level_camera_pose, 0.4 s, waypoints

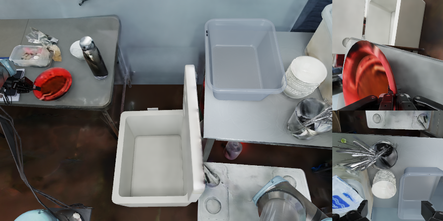R 474 510 349, 4 87 48, -100 1 5, 88. L -714 1016 672, 73 68 10, -67 73 -10, 5. Camera 1728, -4 89 46, 100 5 0
R618627337504587548400501505088 L321754418573568510433573490005

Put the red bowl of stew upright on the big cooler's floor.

L327741415573568510433573491000
